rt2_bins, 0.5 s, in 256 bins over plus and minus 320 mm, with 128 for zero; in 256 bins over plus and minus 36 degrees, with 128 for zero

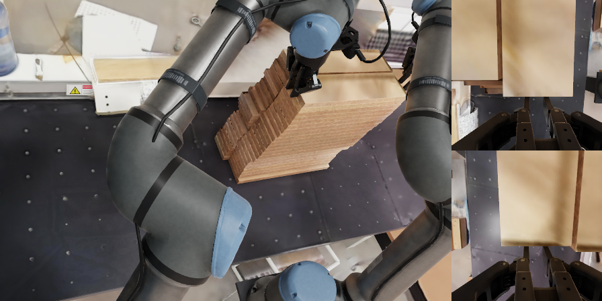R 447 -730 405, -1 5 -100, 100 6 0, 20. L 425 -335 404, 0 -16 -99, -100 -6 1, 20. Camera -100 216 1007, 47 -41 -78, -27 -91 32

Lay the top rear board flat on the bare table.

0 127 131 131 129 128 129 197 127 130 131 128 128 128 195
